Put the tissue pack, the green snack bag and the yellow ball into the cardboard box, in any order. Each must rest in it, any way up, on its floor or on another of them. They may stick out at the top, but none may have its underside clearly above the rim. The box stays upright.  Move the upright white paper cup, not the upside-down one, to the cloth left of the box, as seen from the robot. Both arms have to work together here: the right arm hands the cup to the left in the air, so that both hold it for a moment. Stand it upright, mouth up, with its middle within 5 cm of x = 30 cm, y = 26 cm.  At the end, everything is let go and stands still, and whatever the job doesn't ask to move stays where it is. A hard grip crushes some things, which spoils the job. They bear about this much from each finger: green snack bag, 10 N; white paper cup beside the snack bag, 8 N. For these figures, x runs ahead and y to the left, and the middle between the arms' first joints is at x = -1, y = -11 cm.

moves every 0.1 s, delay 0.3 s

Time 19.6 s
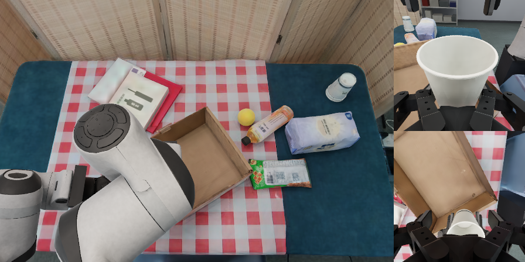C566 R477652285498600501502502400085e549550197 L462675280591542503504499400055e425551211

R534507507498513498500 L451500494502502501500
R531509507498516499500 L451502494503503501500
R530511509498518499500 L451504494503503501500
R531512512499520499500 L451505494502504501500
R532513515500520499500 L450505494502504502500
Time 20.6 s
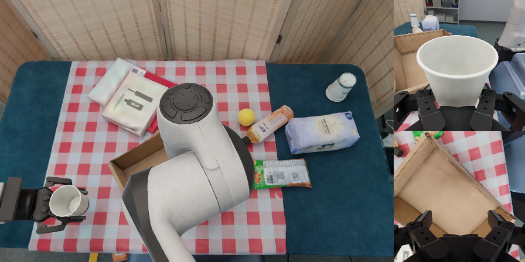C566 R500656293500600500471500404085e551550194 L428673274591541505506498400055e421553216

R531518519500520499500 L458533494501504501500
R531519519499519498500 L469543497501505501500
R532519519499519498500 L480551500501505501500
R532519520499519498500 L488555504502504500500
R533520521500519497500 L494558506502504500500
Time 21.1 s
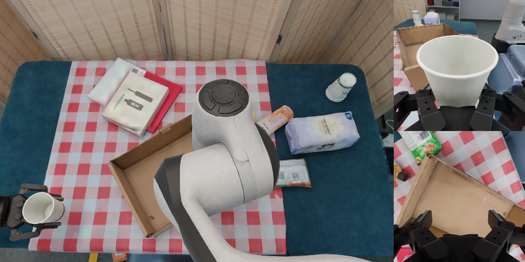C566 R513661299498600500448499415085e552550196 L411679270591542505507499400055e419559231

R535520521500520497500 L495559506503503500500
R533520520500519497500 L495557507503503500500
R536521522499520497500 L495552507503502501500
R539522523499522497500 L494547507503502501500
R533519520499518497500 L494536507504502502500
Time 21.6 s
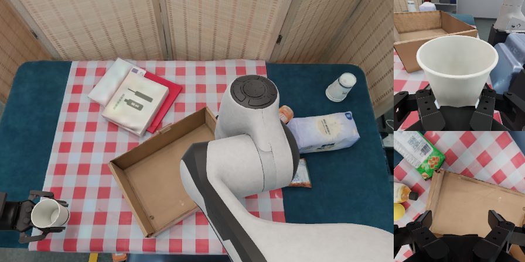C566 R523666304497600500431498428085e552550201 L409694269591541503505497400055e416570247

R534520522499519497500 L494533508504502502500
R535521524499520497500 L494532508504502503500
R529517522499517497500 L494528508504501503500
R533519525499518498500 L495522508504501503500
R536520527499520498500 L495516507504501503500
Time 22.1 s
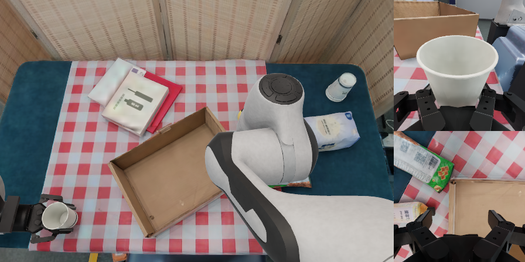C566 R536672310498600501414498449085e554551208 L409707269592540502504496400055e413580257

R531518524499517497500 L495512508505502503500
R533519524498518497500 L495511508505501503500
R531519523498518497500 L496510508505501503500
R530519523499517498500 L497509506503501502500
R523515520499512498500 L499507503
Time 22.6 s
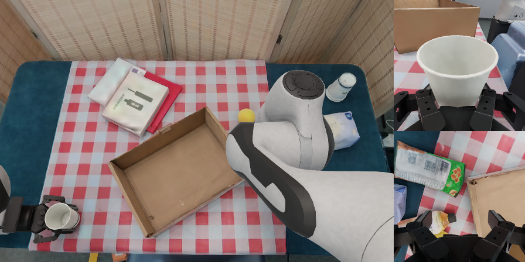C566 R548677315498600501405498469085e557552215 L408710269591541502504497400055e412583259

R520514518499510497500 L499504501
R518513516498510497500
R517512515499509497500
R517512515499508497500
R516511514499507497500
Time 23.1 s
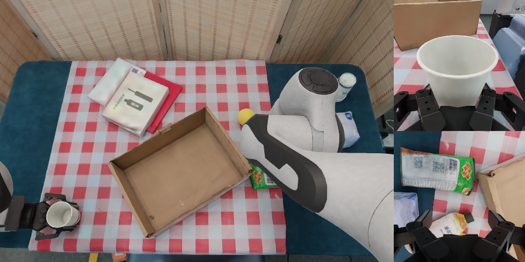C566 R555681319498600501401498483085e559553220 L408713271591542502503500400055e412584260

R515511513499507497500
R514510513499506497500
R514510512499506497500
R513510512499505497500
R511509510499504497500
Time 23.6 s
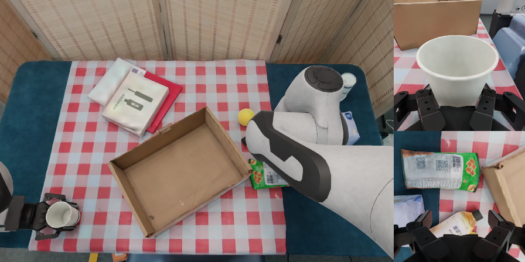C566 R558683322498600501400498492085e560554223 L408713271591542503503500400055e412584260

R509508509498502497500
R508507508498502497500
R507506508499501497500
R507506507499501497500
R507506506499501497500
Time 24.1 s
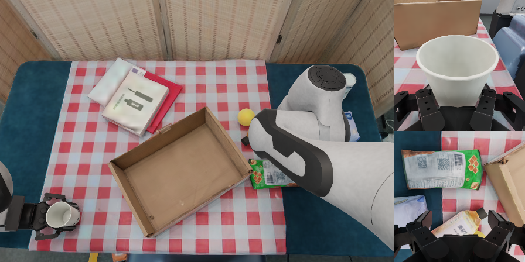C566 R560684323498600501400498496085e561555225 L408713271591542503503500400055e412584260

R506506506
R504505504
R502503503
hold
hold
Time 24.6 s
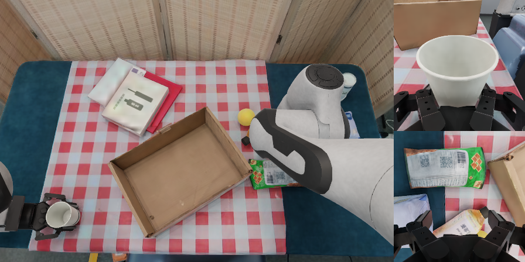C566 R562685324500600500400500497085e561555226 L408713271591542503503500400055e412584260

R499498499
R499498498
R499498498
R499498498
R499498498
R499498498
R499498498
R499498498
R499511498499500500465 L500499500500500500525
R499524497499500500465 L500499500500500500525
R499539497499500500468 L500499500500500500522
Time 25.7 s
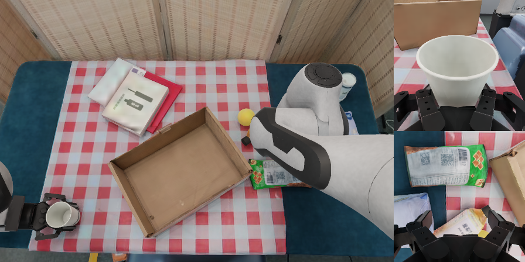C566 R562686325500600500400500497085e561556229 L408713271591542503503500400055e412584260

R499551499500500500478 L500499500500500500513
R500548501501500500487 L501499500500500500505
R500550503 L498490500
R501550504 L495480500
R501543504 L491466500
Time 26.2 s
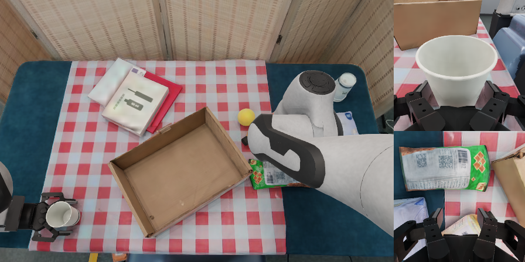C566 R562695324500600499400500497050e562559233 L408713270591542503503500400080e412583259

R500538503 L489455498
R500531503 L491448498
R500527504 L495445498499500501500
R501520505 L500458498
R501514505 L507458498498500504500
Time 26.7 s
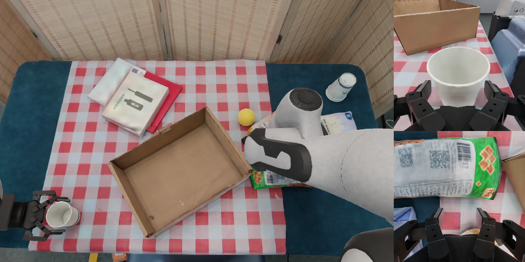C566 R562709323500600498400500497050e563564242 L403704271590543503503501400080e412578254

R501509506 L511456497498500506500
R501507506 L511463496498501507500
R502506502 L516461497499500509500
R502506497 L521460497499500510500
R502506494 L521466497499499509500
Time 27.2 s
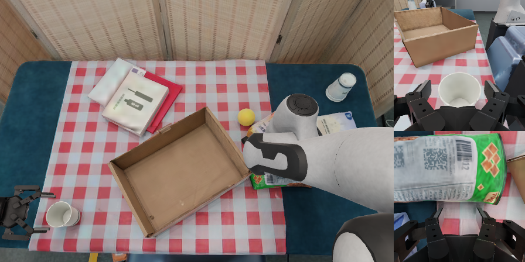C566 R562712322500600498400500497050e563566245 L401689271588547503503501400080e415567243

R502505487501497500500 L532471498499498509500
R503505481501495500500 L541477498499497511500
R504503483501495500500 L537485498499497509500
R505501479501494501500 L544490499500497508500
R507500476500492501500 L547494499500496507500
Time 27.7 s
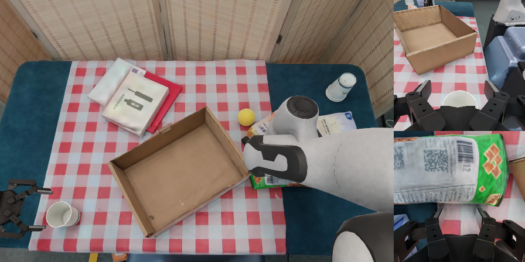C566 R562713322500600499400500496050e563566245 L406677272582557502502500400080e419555220

R508500476500493501500 L542499498499497507500
R508500475500493501500 L545500498499497507500
R508500474501492501500 L546501499498497508500
R506500476501493501500 L540501499498498508500
R506500475500492501500 L543501499498498508500
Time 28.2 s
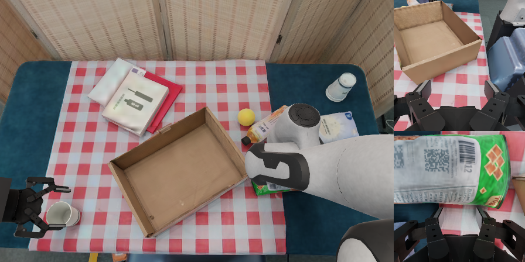C566 R563714317500600499400500490050e564564243 L421674272577563504506499400080e419551197

R507500473500492501500 L544502499499497509500
R506500476500492501500 L539502499499497508500
R507499477501492500500 L542502499499496508500
R508497477502492500500 L545501501499495507500
R507496480502493501500 L540501501499496506500
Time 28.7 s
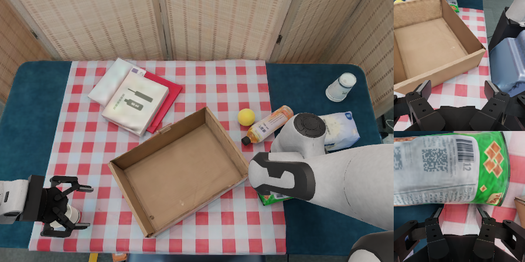C566 R565714310500600498401500483050e564562240 L435674273571570504508498400080e420552185

R508496478501492501500 L543502501499496507500
R509496478501492501500 L544502501499496508500
R508496480501493501500 L538503501499496507500
R506485488502495501500 L541503501499496507500
R503473496502496500500 L542503501499495507500
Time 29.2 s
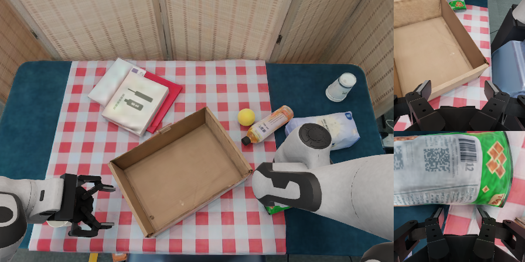C566 R567715304500600498403500475050e565561237 L450674273565576505511497401080e420553177

R502470499502498500500 L537503501499496507500e508498501
R508472497501492501500 L540504500499496507500e510497505
R515478492500487502500 L542504501498496508500
R517485489499487503500 L536505501498496507500
R523489487499485503500 L538506501498496508500
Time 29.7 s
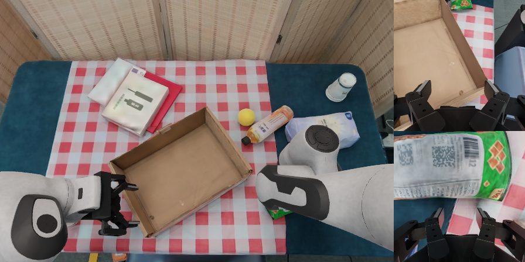C566 R569708304501600501405502470050e565558232 L467674274558581506514497401080e422553176

R525491487499482503500 L541507503498496508500
R522492488499483503500 L536507505498496507500
R523492489499482503500 L541507506498496508500
R524491489499481503500 L544507508497496508500
R520491490499483503500 L540507508497496507500
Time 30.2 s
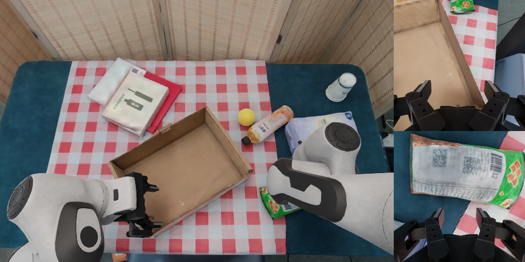C566 R578704302500600501413501451050e566556227 L481674273551586507518498402080e425553178

R522491491499482503500 L544507508497497508500
R523490492500481504500 L546508508498496508500
R520491493500483504500 L540508508498497508500
R523491494500482504500 L543509507498497508500
R524490494499481504500 L545509508498497509500
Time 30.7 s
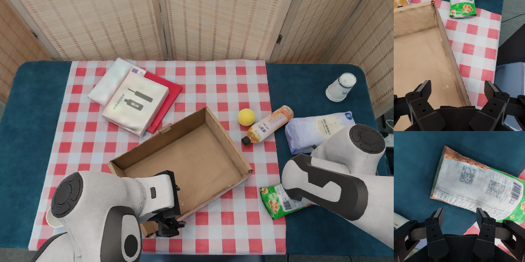C566 R586703300499600501424500435050e568555225 L493674274545589507521497402080e429551183

R521491494499483504500 L540509508498497507500
R520492495500482504500 L544508509498497507500
R518493495500481504500 L546509510498496508500
R514495495500483504500 L540508510498496507500
R513496495500483504500 L544508510498496507500
